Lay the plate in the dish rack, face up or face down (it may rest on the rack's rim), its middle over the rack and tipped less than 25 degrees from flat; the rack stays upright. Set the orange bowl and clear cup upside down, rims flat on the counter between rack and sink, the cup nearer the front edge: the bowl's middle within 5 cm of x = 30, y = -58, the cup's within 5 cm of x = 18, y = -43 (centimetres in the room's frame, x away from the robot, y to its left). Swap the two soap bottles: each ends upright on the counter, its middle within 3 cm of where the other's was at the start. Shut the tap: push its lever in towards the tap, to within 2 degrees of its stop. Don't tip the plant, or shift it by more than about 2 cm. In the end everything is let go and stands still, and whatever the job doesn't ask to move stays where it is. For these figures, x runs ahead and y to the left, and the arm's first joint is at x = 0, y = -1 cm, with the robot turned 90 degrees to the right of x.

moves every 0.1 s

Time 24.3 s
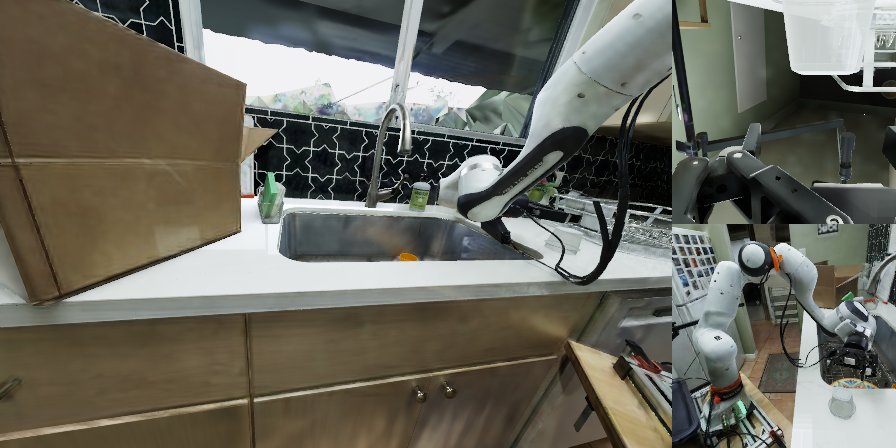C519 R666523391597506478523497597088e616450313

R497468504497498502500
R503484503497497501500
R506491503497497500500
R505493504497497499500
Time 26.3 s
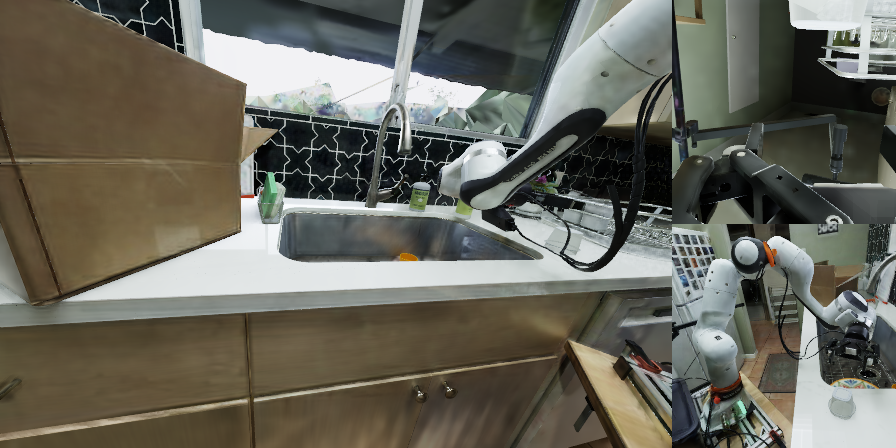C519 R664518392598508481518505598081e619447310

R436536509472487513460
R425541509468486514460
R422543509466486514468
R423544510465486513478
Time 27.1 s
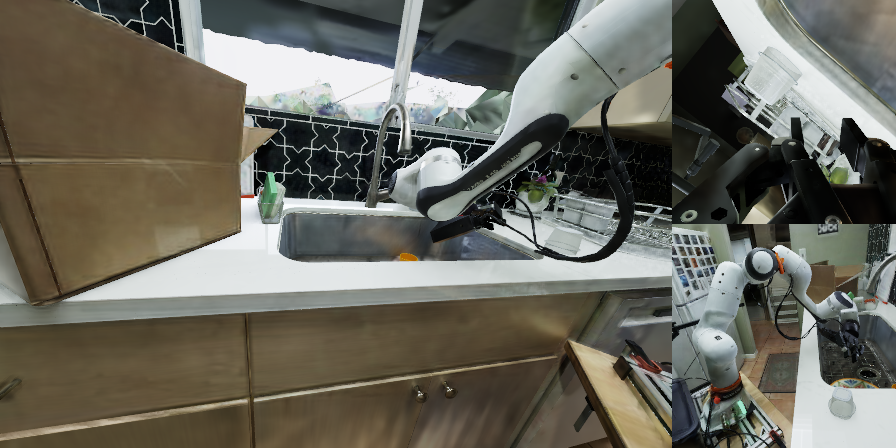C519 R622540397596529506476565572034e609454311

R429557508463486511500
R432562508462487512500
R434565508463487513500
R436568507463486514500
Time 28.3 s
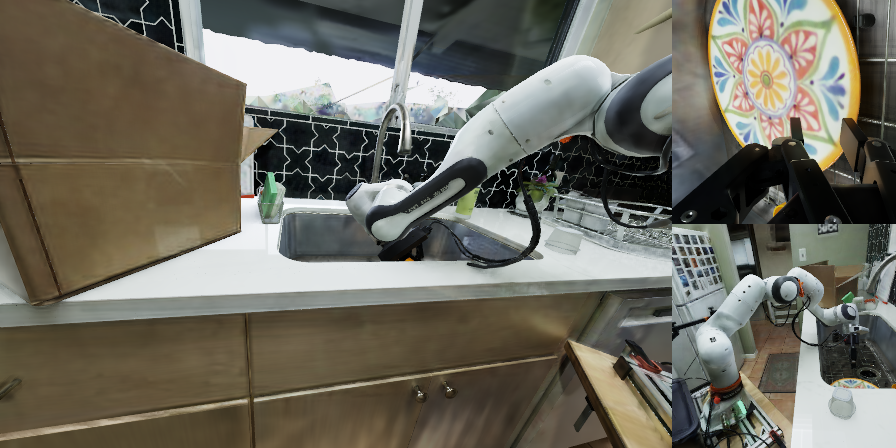C519 R575588402569572507428569496034e601476324

R492520498497502504500
R493514496497502502500
R494513495497502501500
R496513494497503501500
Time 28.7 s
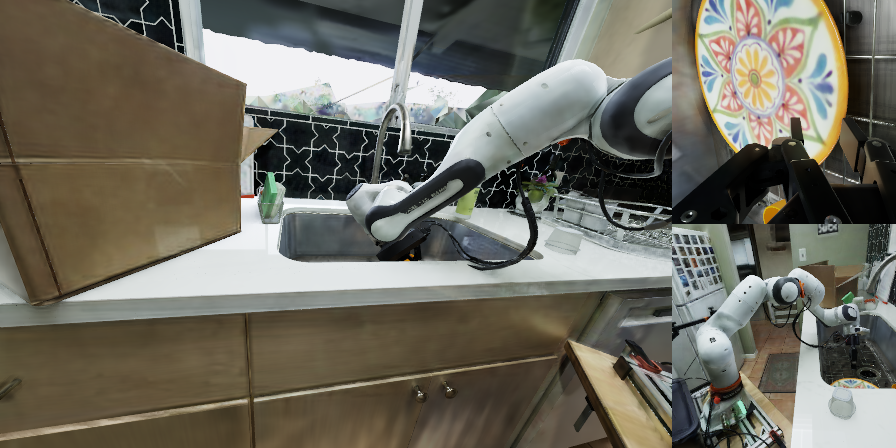C519 R574589402567574506426567495034e601477325

R498512496498502500500
R500509498
R501504500
hold
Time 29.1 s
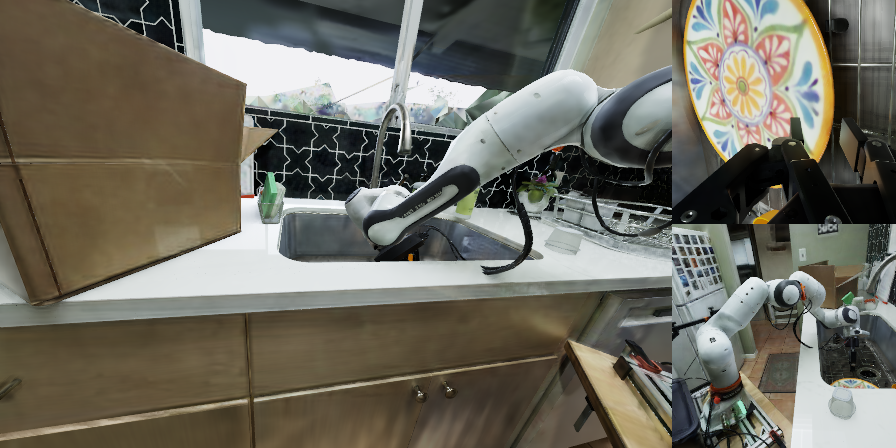C519 R573593401566575504425566495034e600480325

R502497501
R502495500
R502495499
R502497498
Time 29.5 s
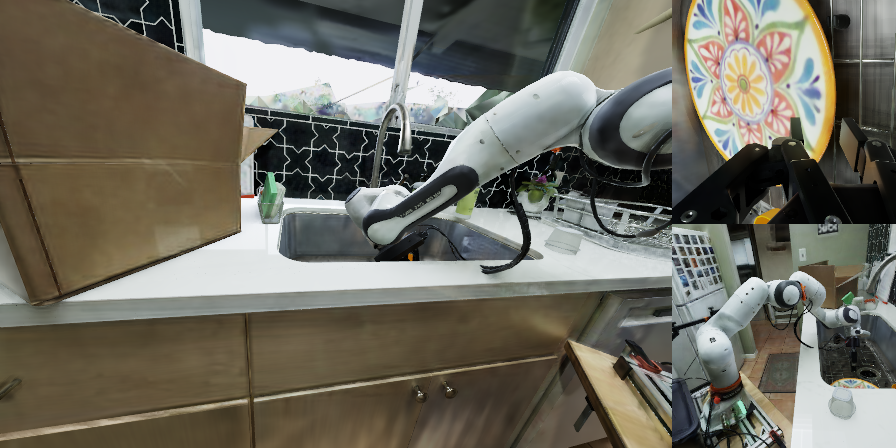C519 R573592402566575504426567495034e600480326

R501498498
R501498498
R500498498
R500499498
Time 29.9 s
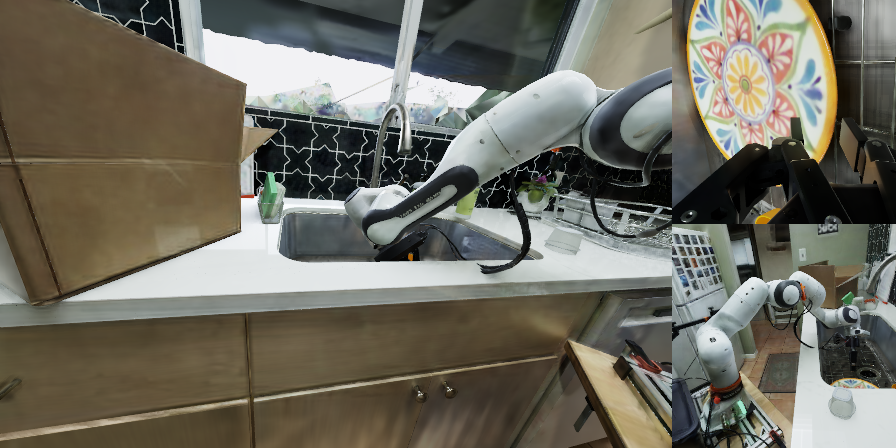C519 R573592402567574504426567495034e600480325

hold
hold
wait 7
R505513501
R508527502
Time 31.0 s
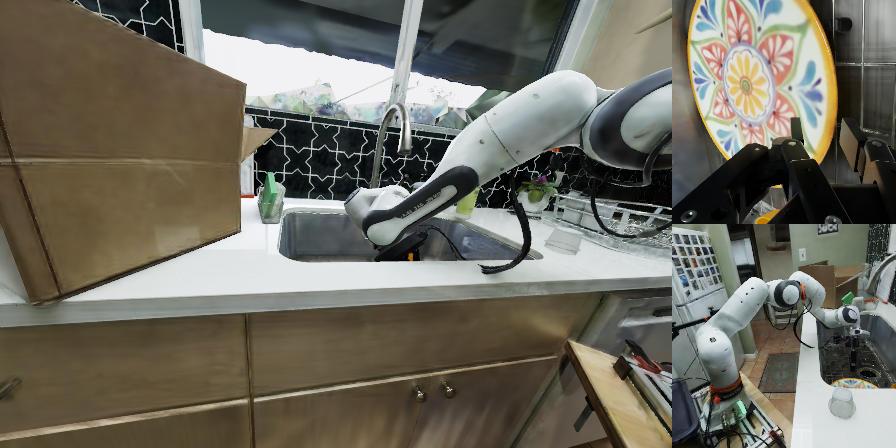C519 R574593401567574504426568495034e600480325

R514532504
R516535506
R519527507
R519516508
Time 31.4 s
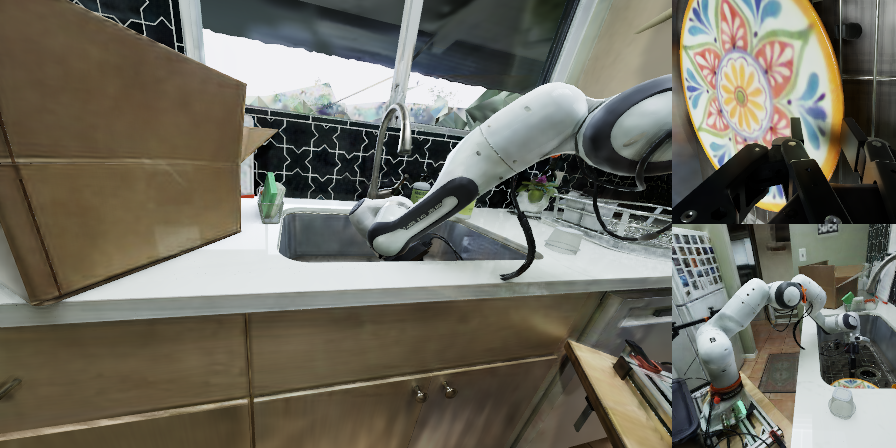C519 R579600401568573503427568494034e600482326

R515502508502500501500
R513491507502500499500
R513481506502500497500
R515475505502500495500
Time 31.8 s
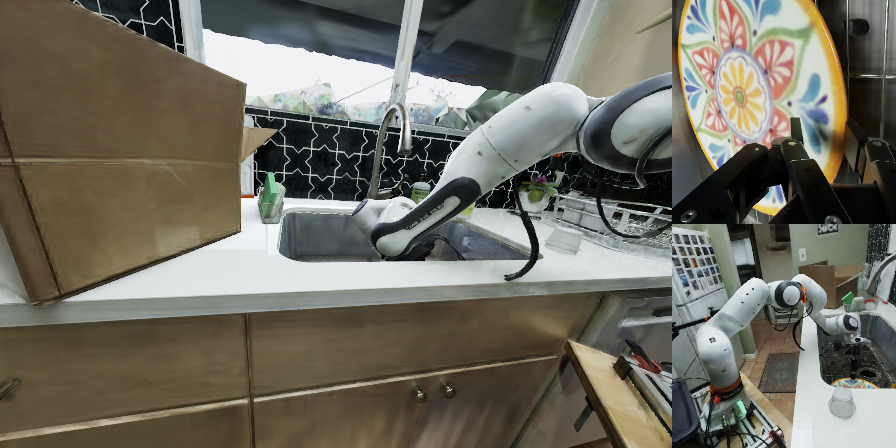C519 R581599402568574503427568495035e600481326

R519470505502500494500
R522467505502499492500
R526466505502499492500
R529466505501499491500
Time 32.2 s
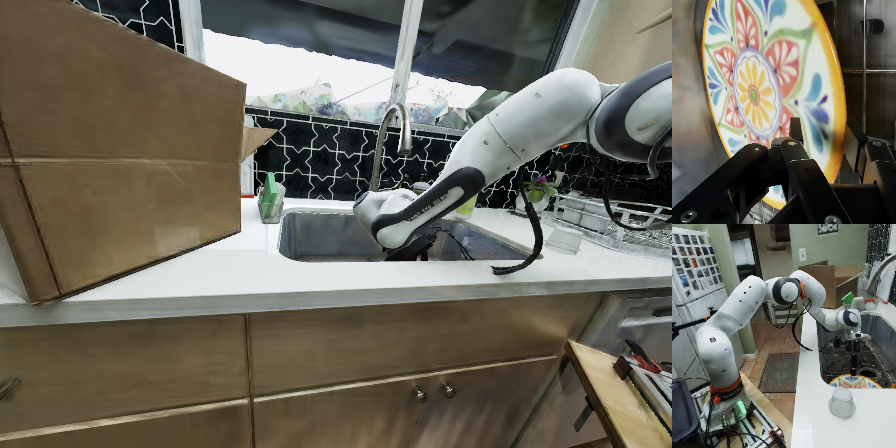C519 R581593402569572503428569496035e601477325

R532467506501499491500
R533468506501498492500
R529476506501498493500
R523483505501498494500
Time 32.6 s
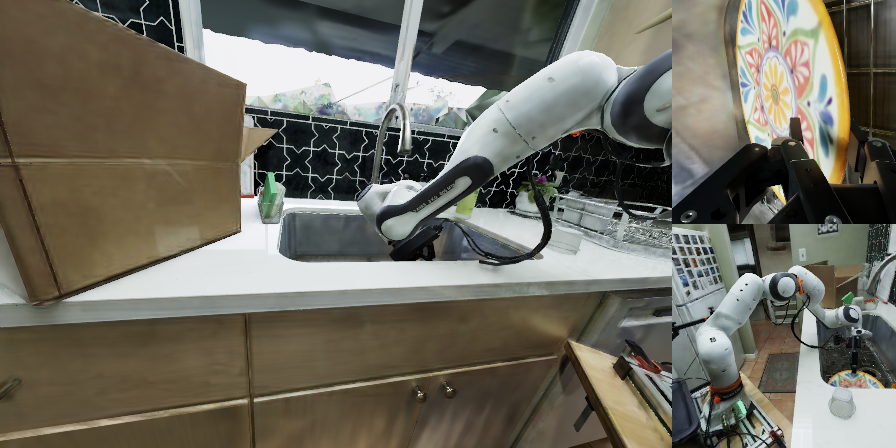C519 R586586402571570502430571496035e603473324

R518489505501498495500
R516493506501498495500
R515494506501497495500
R515494507501497495500
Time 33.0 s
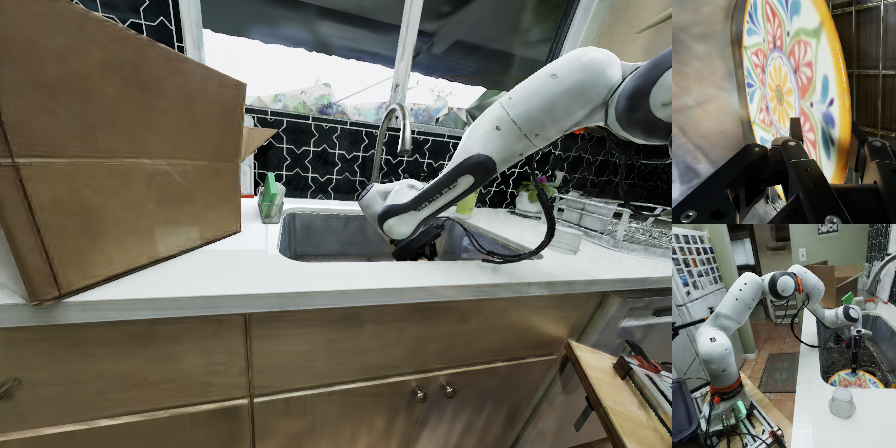C519 R587585402572569503431572496035e603472324

R512494506501498496500
R508495504
R503497502
hold
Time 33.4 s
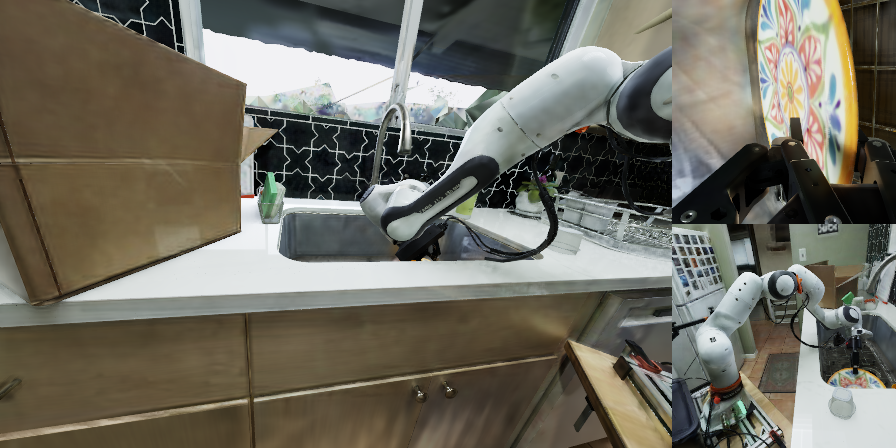C519 R590584403574567504434575496035e603472324

hold
R498501500
R498501500
R498501500
R498501500
R498501500
R498501500
R498501500
R498501500
R498501500500500500466
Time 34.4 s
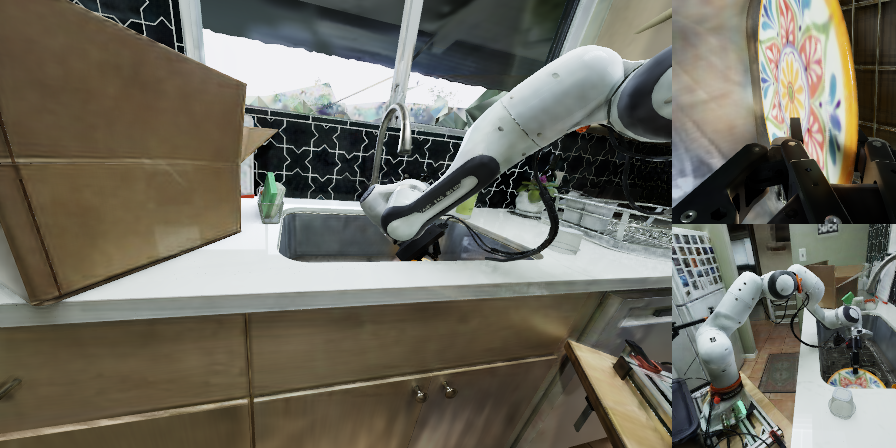C519 R591583403574567504434575495033e603471323

R498501500500500500466
R498501500500500500469
R500501501500500500479
R501501502500501500488
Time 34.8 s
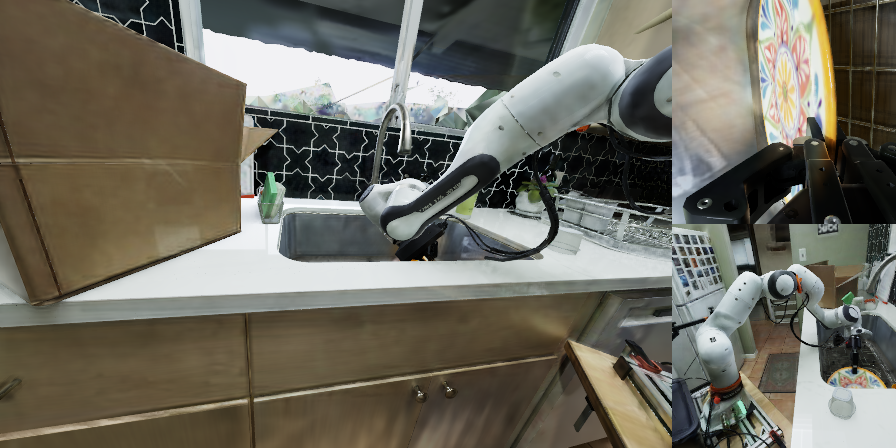C519 R590583403574567505434575495009e603471323

R501502502501501500491
R500503501501501501491
R500504501501501501491
R500504501
R500504501
R500504501
R500504501
R500504501
R500504501
R500504501
R500504501
R497495500
R494486500
R491477499
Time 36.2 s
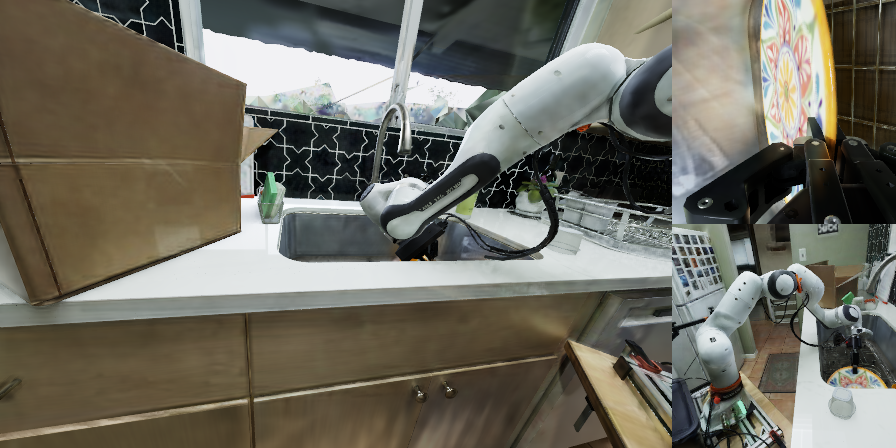C519 R590582403575566505434575495008e604471323

R488470498
R483465496500500501493
R478462494500499501494
R474461493499498502495
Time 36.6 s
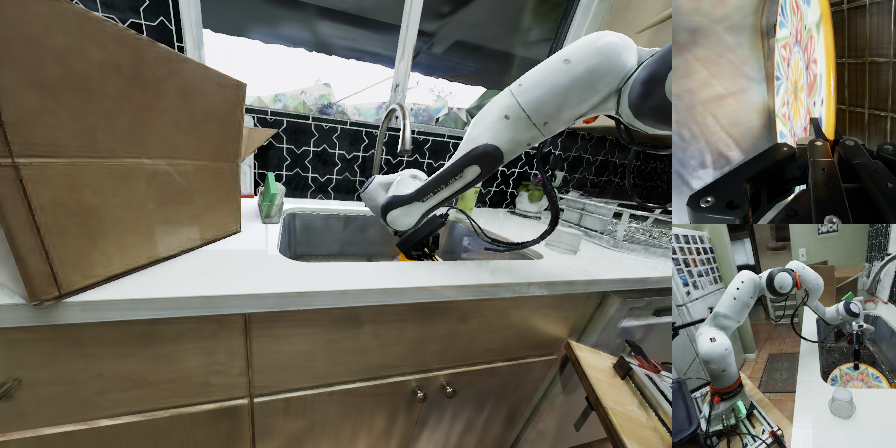C519 R590576404575566505434575498005e605469322

R474458491499498501495
R479465490498499500495
R484472490
R488480490497499499495
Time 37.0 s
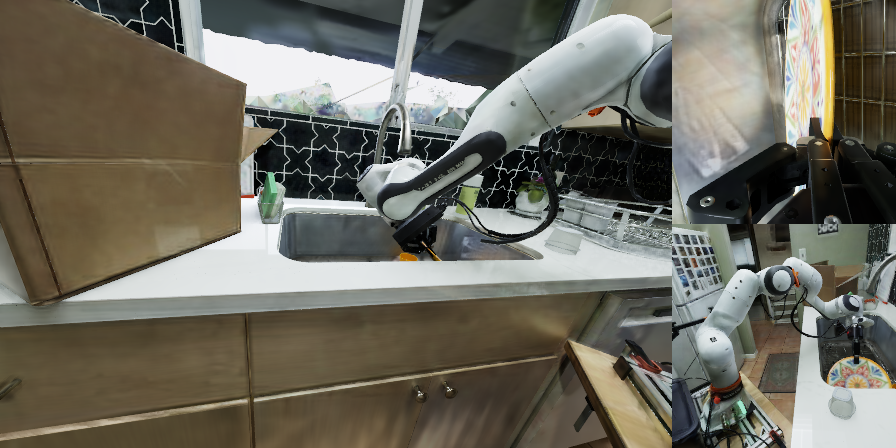C519 R586571404573568505432574498005e605467321

R491483491497498499495
R492483491497498498495
R492484492
R494487494
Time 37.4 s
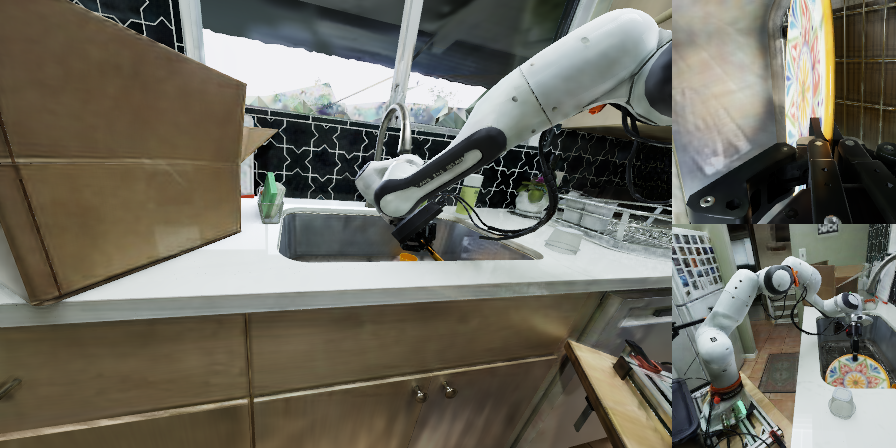C519 R584568402574567504433574496005e604467320

R497492497
R500497500
R503501502
R503503502
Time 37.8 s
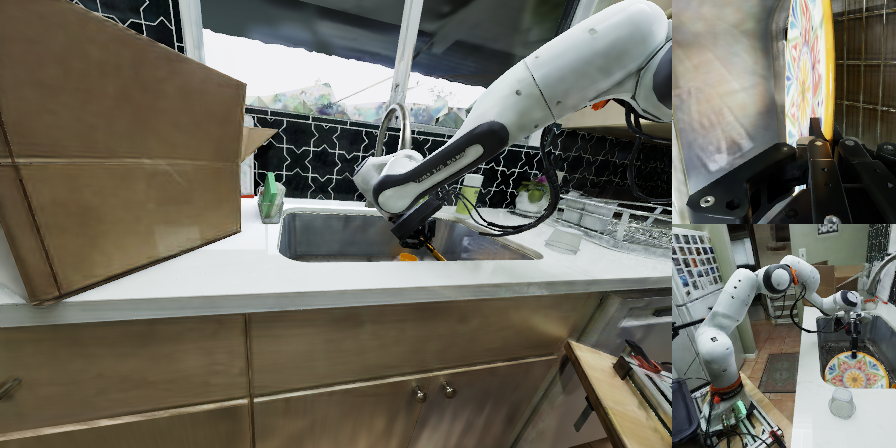C519 R583565401574567505433574495005e604466319

R503503502
R503503502
R502503502
R501503501
R500503500
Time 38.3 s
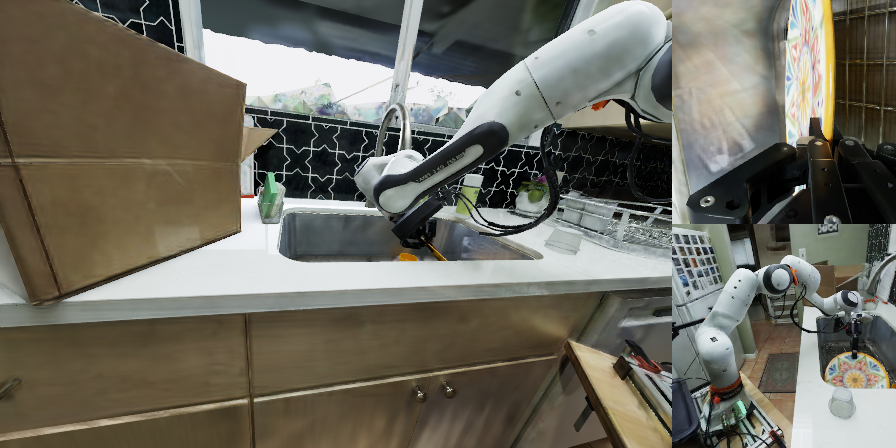C519 R584565402574567504434575495005e604466320

R500503500
R499503500
R499502501
hold
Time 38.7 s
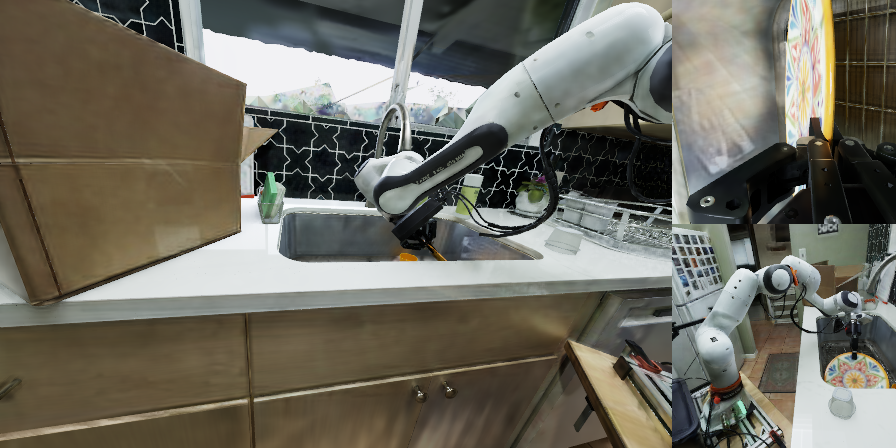C519 R584566402575566504434575495005e604466320

hold
hold
hold
hold
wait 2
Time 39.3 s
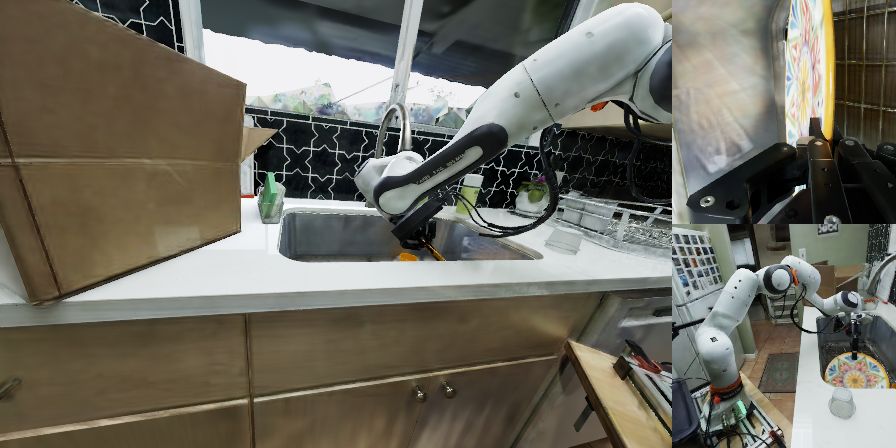C519 R584566402574567504433575495005e604466320

hold
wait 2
R495480499501497491495
R490460498502493482495
R486441497504490473495
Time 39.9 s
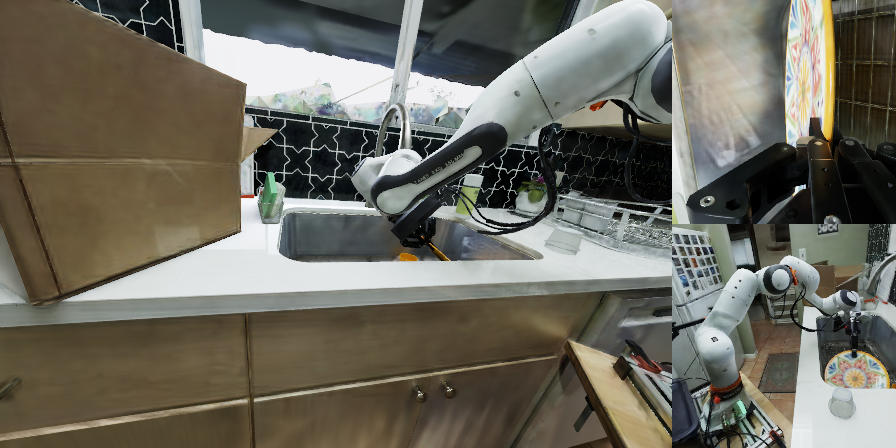C519 R583561401579561507439579494005e602467318

R483431498505487469495
R489431498506488470495
R498434498506489471495
R516438496505490475495
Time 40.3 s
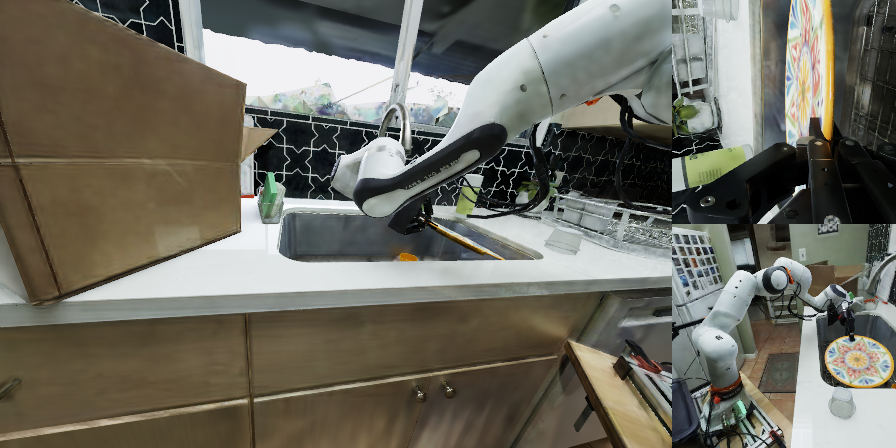C519 R579543399590538520462592492005e597468311

R530439494504491479495
R545440490503492483495
R556438484503492485495
R565440482502492488495
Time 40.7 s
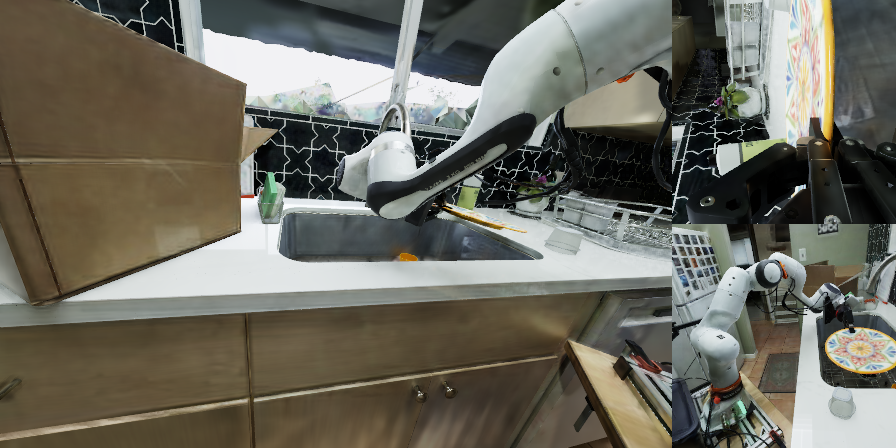C519 R588529398593523528478597495005e600461306

R570443481501492490495
R577453485501492492495
R581462491501491494495
R586474499501491497495
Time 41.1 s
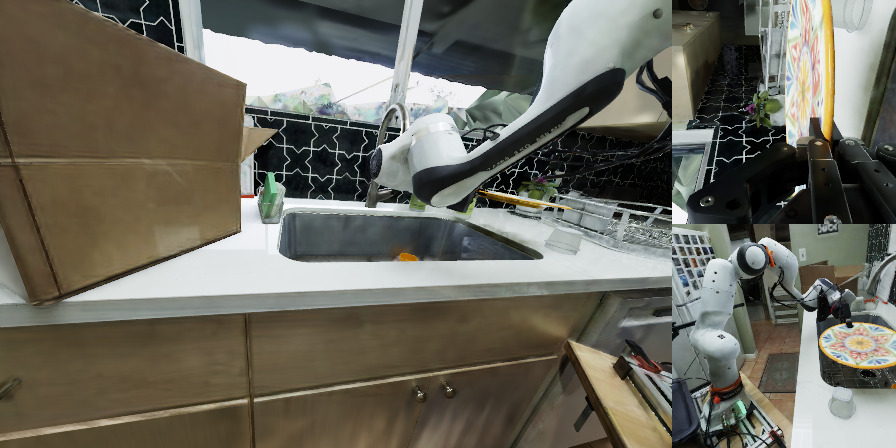C519 R608515396594515530486599494005e613446300

R589481504501491499495
R590486507501491501495
R590487508502492501495
R589486508502492502495
